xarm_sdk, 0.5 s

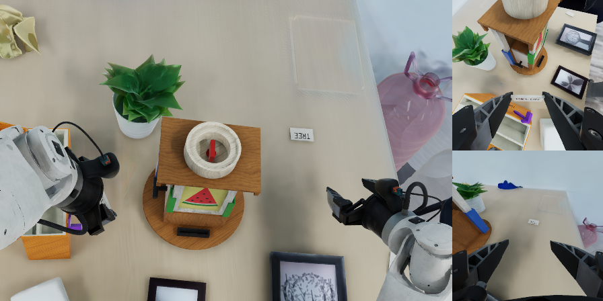R 452 -300 139, 77 23 -59, 26 -96 -3, 80. L 406 186 217, 17 -42 -89, -94 -35 -1, 55. Camera 11 193 1170, 45 -21 -87, -9 -98 19
right.set_servo_cartesian([451.9, -300.1, 139.3, -176.7, -53.7, 12.6])
right.set_gripper_position(850)
left.set_servo_cartesian([405.9, 185.8, 216.7, -179.0, -27.2, -69.8])
left.set_gripper_position(590)

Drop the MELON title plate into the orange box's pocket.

left.set_servo_cartesian([410.8, 215.5, 211.2, -179.4, -24.9, -77.3])
left.set_gripper_position(150)
